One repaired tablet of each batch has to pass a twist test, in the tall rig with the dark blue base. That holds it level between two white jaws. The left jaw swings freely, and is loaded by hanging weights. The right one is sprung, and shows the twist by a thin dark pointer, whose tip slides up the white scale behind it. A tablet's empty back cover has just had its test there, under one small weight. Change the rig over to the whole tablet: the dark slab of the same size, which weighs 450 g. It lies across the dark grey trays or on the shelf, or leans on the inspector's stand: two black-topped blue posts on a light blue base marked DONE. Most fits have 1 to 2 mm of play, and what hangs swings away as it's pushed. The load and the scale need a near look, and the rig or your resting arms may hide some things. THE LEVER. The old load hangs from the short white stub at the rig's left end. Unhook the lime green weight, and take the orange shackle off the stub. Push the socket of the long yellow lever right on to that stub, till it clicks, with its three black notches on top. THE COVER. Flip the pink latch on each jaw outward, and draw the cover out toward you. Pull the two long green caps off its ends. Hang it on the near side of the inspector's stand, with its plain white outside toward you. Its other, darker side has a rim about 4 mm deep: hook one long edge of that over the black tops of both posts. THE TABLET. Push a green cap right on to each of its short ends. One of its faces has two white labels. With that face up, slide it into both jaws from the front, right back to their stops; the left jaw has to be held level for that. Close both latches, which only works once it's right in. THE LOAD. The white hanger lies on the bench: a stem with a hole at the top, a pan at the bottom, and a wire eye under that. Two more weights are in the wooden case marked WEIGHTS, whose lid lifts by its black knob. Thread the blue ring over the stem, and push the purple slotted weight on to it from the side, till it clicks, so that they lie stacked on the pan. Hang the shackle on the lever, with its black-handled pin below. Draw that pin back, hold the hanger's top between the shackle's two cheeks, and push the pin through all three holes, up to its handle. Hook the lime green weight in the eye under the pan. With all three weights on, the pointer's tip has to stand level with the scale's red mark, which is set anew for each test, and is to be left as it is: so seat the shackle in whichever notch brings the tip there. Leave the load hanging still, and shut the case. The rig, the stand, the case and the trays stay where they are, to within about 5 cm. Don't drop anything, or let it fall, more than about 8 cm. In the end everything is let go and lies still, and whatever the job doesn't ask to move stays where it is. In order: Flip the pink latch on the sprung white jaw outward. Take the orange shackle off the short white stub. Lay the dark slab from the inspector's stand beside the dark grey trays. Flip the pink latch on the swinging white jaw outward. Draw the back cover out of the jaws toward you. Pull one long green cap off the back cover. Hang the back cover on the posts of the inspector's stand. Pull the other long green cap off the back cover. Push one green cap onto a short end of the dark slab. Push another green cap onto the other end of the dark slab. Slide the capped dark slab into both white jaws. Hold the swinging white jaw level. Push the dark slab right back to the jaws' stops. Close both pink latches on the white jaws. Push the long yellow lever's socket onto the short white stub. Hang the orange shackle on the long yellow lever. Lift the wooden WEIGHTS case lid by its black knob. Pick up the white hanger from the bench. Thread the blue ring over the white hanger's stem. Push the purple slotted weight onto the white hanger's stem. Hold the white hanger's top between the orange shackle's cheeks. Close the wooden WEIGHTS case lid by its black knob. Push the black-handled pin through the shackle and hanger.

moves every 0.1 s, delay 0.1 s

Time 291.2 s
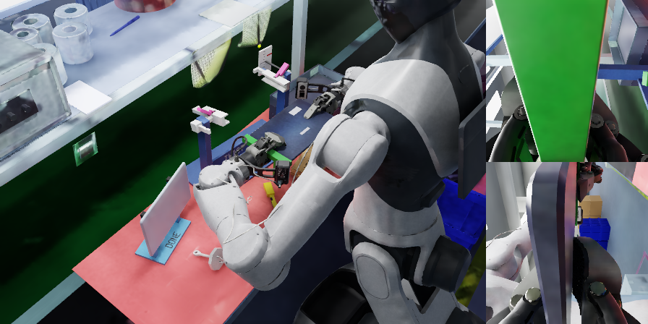C544 R542713516427500432500600499009e667704556 L524715496574496567502600503009e502693381

R500501501500500500521
R499503502501500499505 L502497499
R499503502 L502497499
R500502501 L501498500
hold
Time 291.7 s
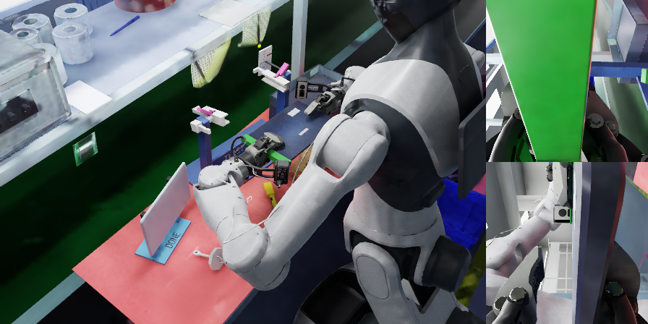C544 R542713515427499432500600499036e667704556 L524715496573497568502600502009e502693381

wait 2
R504501504
R509501508
R511500512
R511501512
R510501512
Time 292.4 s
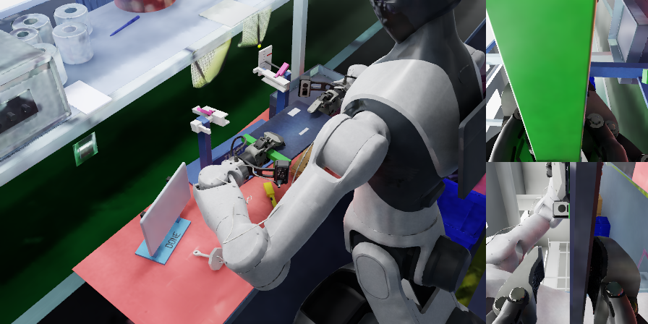C544 R545713518427500431500600499036e669702557 L524715496573497568502600503009e502693381

R511501511
R511500511
R509501509
R508501510 L499500500
R509502511501501501500 L499499501
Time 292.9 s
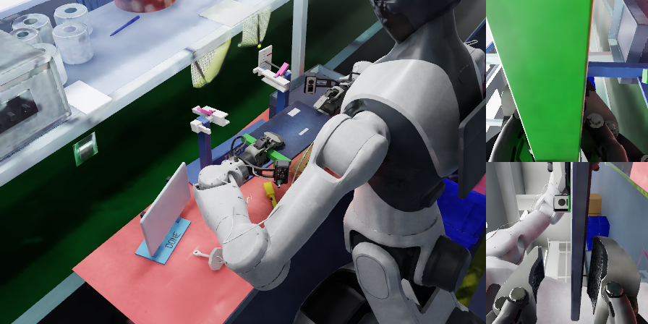C544 R550713523427500431500600500036e673696558 L524715496573497568502600503009e502693382

R509503513502501501500 L498499502
R510503512502501500500 L498499502
R509502513502501500500 L498500502
R510503512502501500500e507492499 L498500502
R506502508
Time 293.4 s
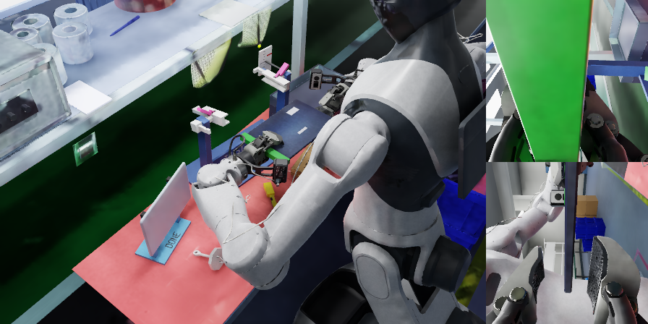C544 R555714529426501432499600503036e676692558 L523715497573496568502600503009e502693382

R500506506505502501500 L498500501
R497510507510502503500 L497500502
R496511508511503504500 L496500503
R496507506507502503500 L498500502
R496507506506502502506 L498500502
